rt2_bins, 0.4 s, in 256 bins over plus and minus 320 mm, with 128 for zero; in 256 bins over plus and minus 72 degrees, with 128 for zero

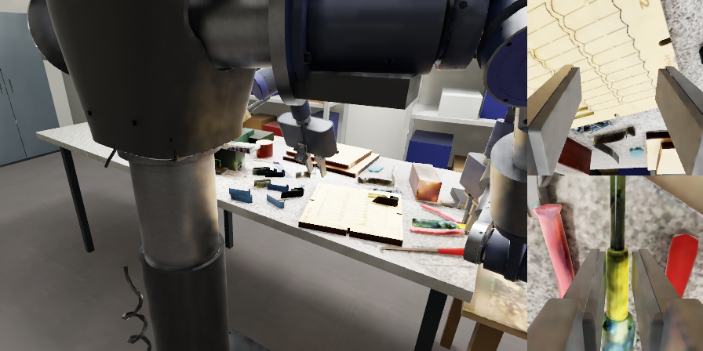R 492 -451 65, 0 7 -100, -88 -47 -3, 12. L 387 -67 162, 42 -8 -91, 21 98 0, 38. Camera -393 -412 503, 76 51 -39, 56 -83 1

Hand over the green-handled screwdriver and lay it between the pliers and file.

0 128 127 128 128 128 127 255 128 128 129 126 129 130 152
